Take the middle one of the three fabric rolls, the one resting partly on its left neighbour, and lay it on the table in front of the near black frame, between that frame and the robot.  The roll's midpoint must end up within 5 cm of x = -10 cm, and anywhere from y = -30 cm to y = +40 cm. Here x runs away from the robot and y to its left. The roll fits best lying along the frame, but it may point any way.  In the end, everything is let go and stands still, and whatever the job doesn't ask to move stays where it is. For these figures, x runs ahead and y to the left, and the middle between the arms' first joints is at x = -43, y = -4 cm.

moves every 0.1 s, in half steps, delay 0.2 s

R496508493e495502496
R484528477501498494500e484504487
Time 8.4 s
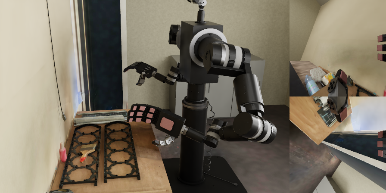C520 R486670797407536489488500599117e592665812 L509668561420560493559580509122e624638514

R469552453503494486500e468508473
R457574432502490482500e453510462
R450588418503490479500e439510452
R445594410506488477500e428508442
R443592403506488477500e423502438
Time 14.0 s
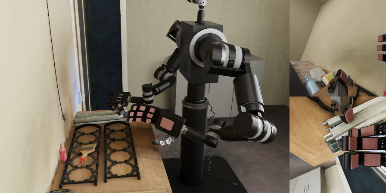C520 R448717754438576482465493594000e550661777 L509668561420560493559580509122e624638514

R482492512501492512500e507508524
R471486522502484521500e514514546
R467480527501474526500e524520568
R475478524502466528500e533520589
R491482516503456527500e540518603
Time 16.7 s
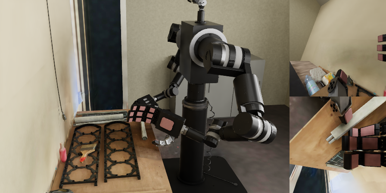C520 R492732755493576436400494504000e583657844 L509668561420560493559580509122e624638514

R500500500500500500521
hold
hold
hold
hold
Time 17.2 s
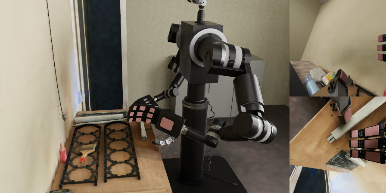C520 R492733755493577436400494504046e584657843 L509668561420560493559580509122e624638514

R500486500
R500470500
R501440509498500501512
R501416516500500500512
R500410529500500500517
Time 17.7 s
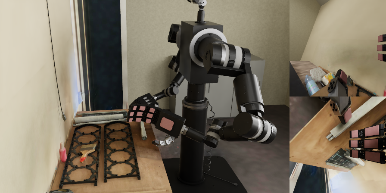C520 R492727755493576436400494504050e587656844 L509668561420560493559580509122e624638514

R499406539498500501514
R499450524
R500490507
Re507502493
Re507502493
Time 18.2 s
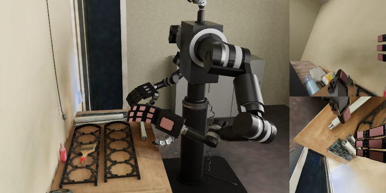C520 R492709761492576436400493504071e595650851 L509668561420560493559580509122e624638514

hold
hold
hold
hold
hold
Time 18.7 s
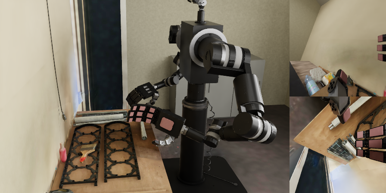C520 R492709761493576436400493504071e595650850 L509668561420560493559580509122e624638514

hold
hold
hold
hold
hold
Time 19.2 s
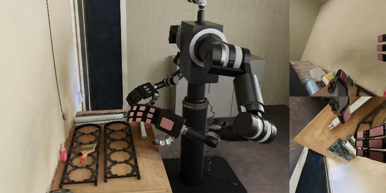C520 R492709761493576436400493504071e595650850 L509668561420560493559580509122e624638514

hold
hold
hold
hold
hold
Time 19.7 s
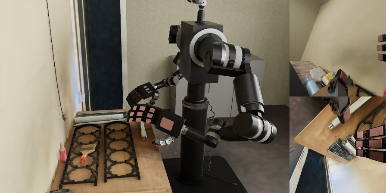C520 R492709761493576436400493504071e595650850 L509668561420560493559580509122e624638514

done
